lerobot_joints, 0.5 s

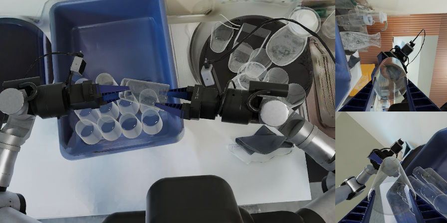R joints -35 -61 31 -116 -133 31 -113, 370 13 291, 25 97 -6, 67 -21 -71, 61. L joints -31 58 -18 -88 150 67 88, 396 100 294, 13 -99 0, -1 0 100, 52. Camera 120 12 1269, 21 -1 -98, -7 -100 0
{"right_j1.pos": -35.0, "right_j2.pos": -61.1, "right_j3.pos": 31.2, "right_j4.pos": -116.5, "right_j5.pos": -133.5, "right_j6.pos": 31.1, "right_j7.pos": -113.1, "right_grip.pos": 59, "left_j1.pos": -31.1, "left_j2.pos": 58.4, "left_j3.pos": -18.2, "left_j4.pos": -87.5, "left_j5.pos": 149.5, "left_j6.pos": 66.8, "left_j7.pos": 87.7, "left_grip.pos": 50}

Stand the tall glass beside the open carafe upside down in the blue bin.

{"right_j1.pos": -35.0, "right_j2.pos": -61.4, "right_j3.pos": 31.2, "right_j4.pos": -116.5, "right_j5.pos": -133.8, "right_j6.pos": 31.1, "right_j7.pos": -112.8, "right_grip.pos": 82, "left_j1.pos": -31.7, "left_j2.pos": 58.2, "left_j3.pos": -18.6, "left_j4.pos": -86.8, "left_j5.pos": 149.2, "left_j6.pos": 67.4, "left_j7.pos": 87.6, "left_grip.pos": 10}
